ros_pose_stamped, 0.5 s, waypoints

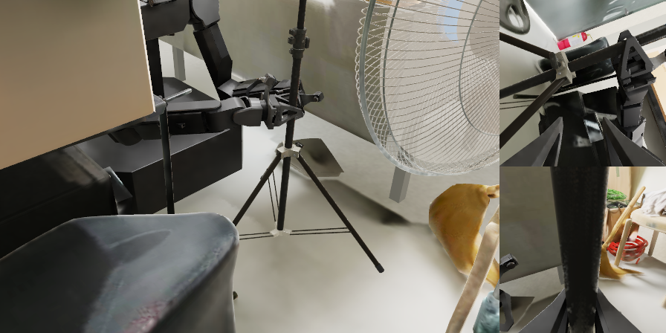R 612 73 -223, 46 88 -10, 88 -47 -2, 21. L 500 159 -318, 57 -82 -4, -25 -22 94, 42. Camera 1401 -813 394, -61 55 -56, 67 74 0
right_pose: {position: {x: 0.6118, y: 0.0726, z: -0.2229}, orientation: {x: -0.640, y: -0.376, z: -0.570, w: 0.353}}
right_gripper: {position: 0.0214}
left_pose: {position: {x: 0.4997, y: 0.1587, z: -0.3177}, orientation: {x: 0.717, y: 0.094, z: 0.314, w: 0.616}}
left_gripper: {position: 0.0417}

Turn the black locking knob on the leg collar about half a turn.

right_pose: {position: {x: 0.6218, y: 0.0188, z: -0.1900}, orientation: {x: -0.580, y: -0.491, z: -0.504, w: 0.410}}
right_gripper: {position: 0.0000}
left_pose: {position: {x: 0.5341, y: 0.1079, z: -0.3145}, orientation: {x: 0.694, y: 0.106, z: 0.222, w: 0.677}}
left_gripper: {position: 0.0419}
